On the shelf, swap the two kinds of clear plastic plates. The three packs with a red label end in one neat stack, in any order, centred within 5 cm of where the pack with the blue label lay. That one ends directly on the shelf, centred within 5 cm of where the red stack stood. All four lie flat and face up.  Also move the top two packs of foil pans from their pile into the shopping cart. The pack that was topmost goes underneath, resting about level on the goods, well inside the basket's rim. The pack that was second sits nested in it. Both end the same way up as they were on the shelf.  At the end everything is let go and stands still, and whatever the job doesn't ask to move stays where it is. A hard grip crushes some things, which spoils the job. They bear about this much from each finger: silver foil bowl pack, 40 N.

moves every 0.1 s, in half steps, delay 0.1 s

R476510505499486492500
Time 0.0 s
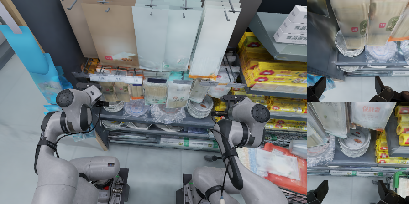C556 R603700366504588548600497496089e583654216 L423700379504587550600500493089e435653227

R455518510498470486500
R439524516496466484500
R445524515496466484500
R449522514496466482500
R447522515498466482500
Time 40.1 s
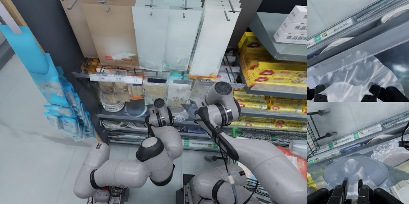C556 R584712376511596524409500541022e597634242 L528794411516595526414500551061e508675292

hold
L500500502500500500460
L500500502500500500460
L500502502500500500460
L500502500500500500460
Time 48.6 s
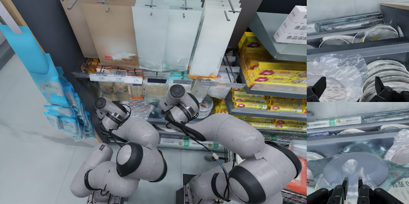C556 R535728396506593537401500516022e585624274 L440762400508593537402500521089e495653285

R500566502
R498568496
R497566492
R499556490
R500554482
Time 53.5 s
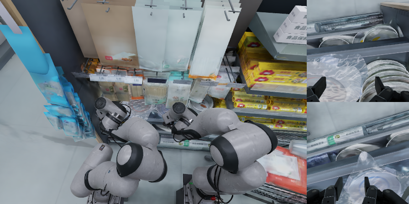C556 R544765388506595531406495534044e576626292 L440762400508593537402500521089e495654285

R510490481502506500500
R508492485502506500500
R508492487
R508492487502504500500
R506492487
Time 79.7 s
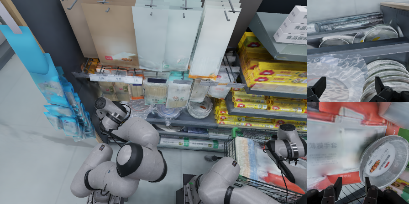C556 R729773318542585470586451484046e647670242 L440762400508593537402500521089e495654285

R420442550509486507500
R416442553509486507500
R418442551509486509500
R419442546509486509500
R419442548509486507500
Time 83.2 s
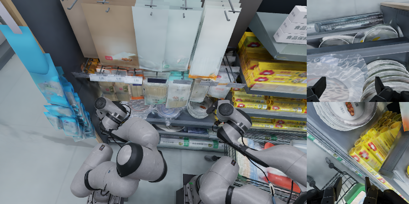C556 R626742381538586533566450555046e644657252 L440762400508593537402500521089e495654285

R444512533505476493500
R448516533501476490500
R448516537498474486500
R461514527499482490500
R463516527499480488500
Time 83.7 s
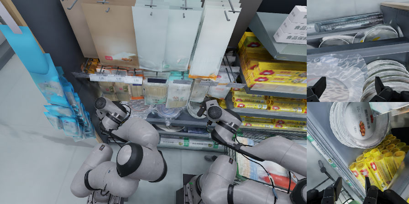C556 R613745388537583541549445568046e644654261 L440762400508593537402500521089e495654285

R465520527496472484500
R468520520499480488500
R474514519499484490500
R480514519497480488500
R476520515497480488500e482480536
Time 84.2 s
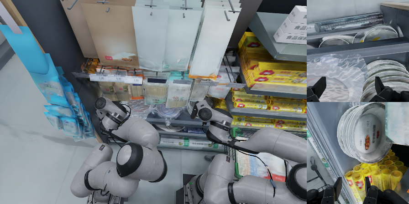C556 R605749392538580546528443577046e642649272 L440762400508593537402500521089e495654285

R483510512499490494500
R487506512501492496500
R489508509500490496500
R485512510499488494500
R487508512499490494500
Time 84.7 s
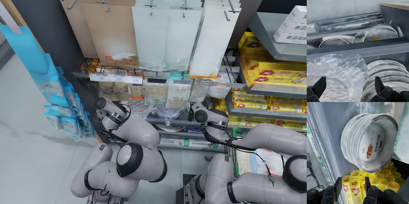C556 R601753395538579548515443581046e640646278 L440762400508593537402500521089e495654285

R489506511500492496500
R489508509500492496500
R489508509500490496500
R493506507500494498500
R499500504
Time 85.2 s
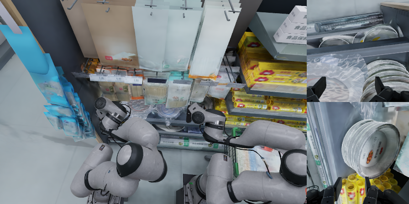C556 R598755396538578550506444582046e638644282 L440762400508593537402500521089e495654285

hold
Re494494503
Re494494503
R500524518
R502550536
R500540532
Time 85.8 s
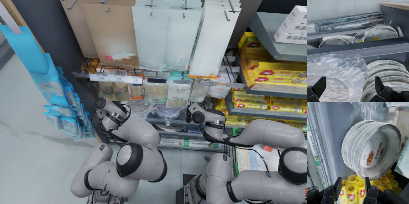C556 R598758398538578550506444583046e637644285 L440762400508593537402500521089e495654285

R500534530
R507540525
R512544529
R505528526
R506520515
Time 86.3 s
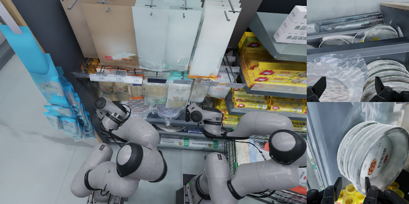C556 R600767405538578550506444582046e635645298 L440762400508593537402500521089e495654285

R512524513
R503514512
R499504506
R498498500500500500460
R498500500500500500460
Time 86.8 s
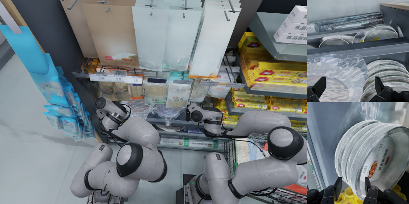C556 R601770407538578550506444582044e636647301 L440762400508593537402500521089e495654285

R500500500500500500460
R500500500500500500467
R500502500500500500476
R500502498500500500480
R500502498500500500480
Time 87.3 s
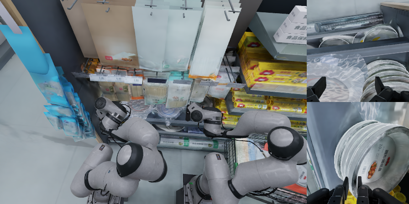C556 R601770407538578550506444582020e636646301 L440762400508593537402500521089e495654285

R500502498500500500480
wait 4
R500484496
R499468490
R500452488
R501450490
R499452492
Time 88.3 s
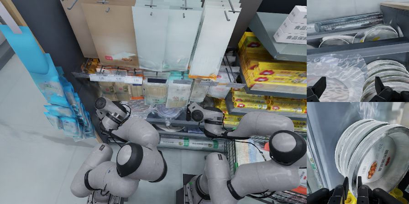C556 R601765405538578550506444582016e634644296 L440762400508593537402500521089e495654285

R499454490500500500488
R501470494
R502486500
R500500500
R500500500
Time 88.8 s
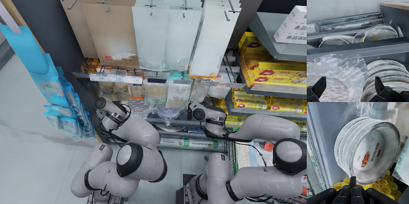C556 R601759403538578550506444583000e634642289 L440762400508593537402500521089e495654285

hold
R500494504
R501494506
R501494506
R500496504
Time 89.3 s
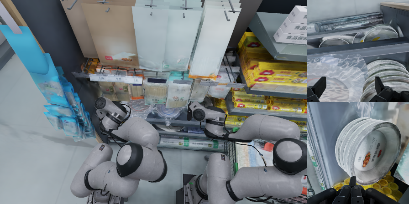C556 R601759403538578550507444582000e634642290 L440762400508593537402500521089e495654285

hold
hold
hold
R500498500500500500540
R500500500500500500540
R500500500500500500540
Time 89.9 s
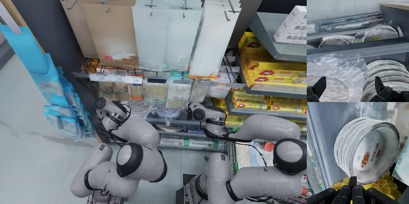C556 R601758403538578550506444582007e634642289 L440762400508593537402500521089e495654285

R500500498498500500532
R500500498498500500523
R500500500500500500514
R500500502500500500505
hold
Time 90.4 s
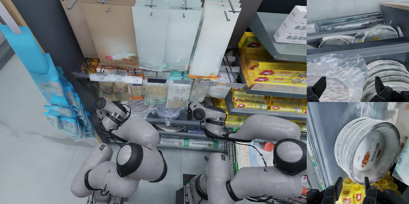C556 R601758403538578550506444583044e634642290 L440762400508593537402500521089e495654285

hold
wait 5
R494516503
R491530507502500500500
R489532509
R493516507
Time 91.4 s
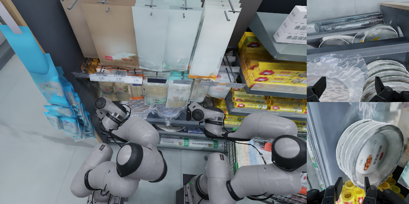C556 R600762403537578550506444583044e634643293 L440762400508593537402500521089e495654285

R503512508
R507512509
R505516509
R501508506
R503506506
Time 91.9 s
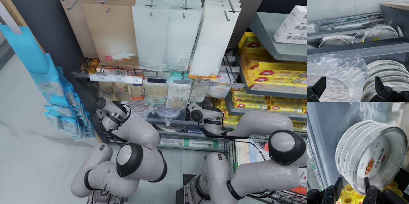C556 R600766405538578550506444583044e633644298 L440762400508593537402500521089e495654285

R505508507
R505512509
R503510508
R501504506
hold
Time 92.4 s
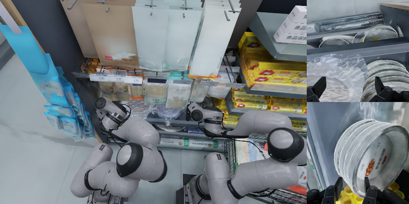C556 R601768407538578550506444583044e634645300 L440762400508593537402500521089e495654285

R498500502502500500460
R500500500502500500460
R500500500502500500460
R500500500500500500469
R502500500500500500478
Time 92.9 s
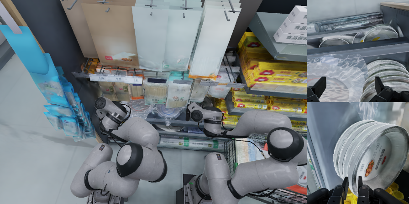C556 R601768407538577551506443582019e634645300 L440762400508593537402500521089e495654285

R500500500500500500483
R500500500500500500483
R500500500500500500483
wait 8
R500500500500500500514
R500500500500500500513
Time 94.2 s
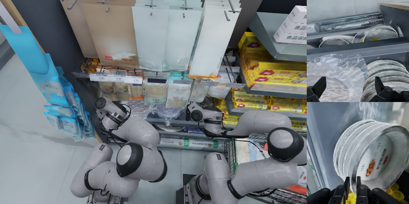C556 R601768407538578551506443582016e634645300 L440762400508593537402500521089e495654285

R500500500500500500513
R500500500500500500506
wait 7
R500504500
R500508502
R500508502
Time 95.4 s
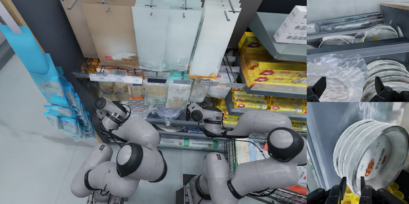C556 R601769407538577551506443582030e634645300 L440762400508593537402500521089e495654285

R498504502
R498500502500500500471
R500500500500500500471
R500500500500500500473
R500502500500500500480
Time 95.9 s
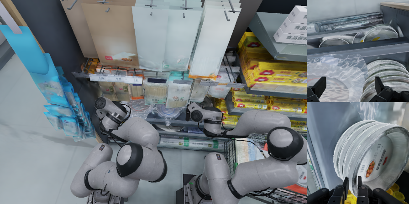C556 R601769407538577551506443582020e634645300 L440762400508593537402500521089e495654285

R500500500500500500480
R500500500500500500480
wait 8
R499484494
R499468490
R500454486
R502456486
R500458486
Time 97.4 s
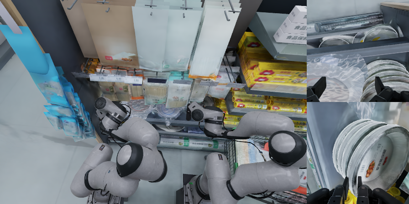C556 R601763406538577551506443582019e633643295 L440762400508593537402500521089e495654285

R500456486
R499472492
R501490496
hold
hold
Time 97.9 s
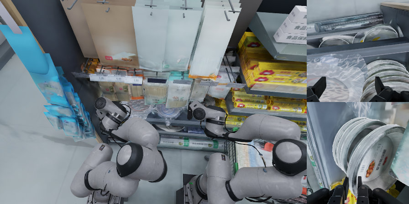C556 R601757403538578551506443582019e633641289 L440762400508593537402500521089e495654285

hold
hold
hold
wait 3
R488498471500516500490
R479500444500534500490
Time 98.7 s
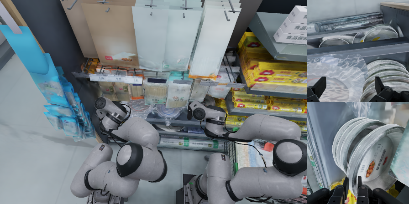C556 R601757403538578550508443582019e632641289 L440762400508593537402500521089e495654285

R470500425500540498490
R473498431500540498490
R475498433498540498490
R473500431498540498490
R473494431500538500490
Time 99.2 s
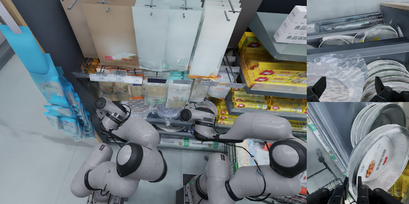C556 R594757384555578531539443573019e626637291 L440762400508593537402500521089e495654285

R479488430500536500490
R490488455498522500490
R493470446494524503490
R495452426493532507490
R500434407491536509490
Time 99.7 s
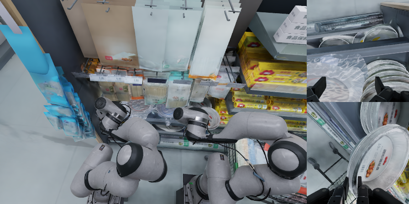C556 R590752370560579516556445562019e625636290 L440762400508593537402500521089e495654285

R507438412493536509490
R525456428495534505490
R537466445496532502490
R530480466496522502490
R541488475498520502490
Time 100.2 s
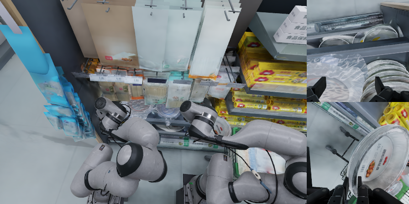C556 R596740352557582494575451545019e636643277 L440762400508593537402500521089e495654285

R556492479500522500490
R564494478500524500490
R563498484500524500490
R565500486500522498490
R567500490500524498490
